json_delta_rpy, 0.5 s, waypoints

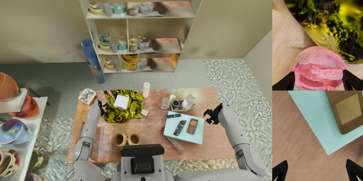R 459 -649 222, -15 10 -98, 77 63 -5, 88. L 621 374 59, -1 7 -100, -82 -57 -3, 70. Camera 80 36 1452, 50 -3 -87, -4 -100 1

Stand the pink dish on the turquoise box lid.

{"right": {"rotation": {"roll": 0.0, "pitch": -0.1, "yaw": 0.1}}, "left": {"position": {"x": 16.7, "y": -1.0, "z": 60.6}, "rotation": {"roll": 9.2, "pitch": -4.9, "yaw": -7.0}, "grip": 0.56}}
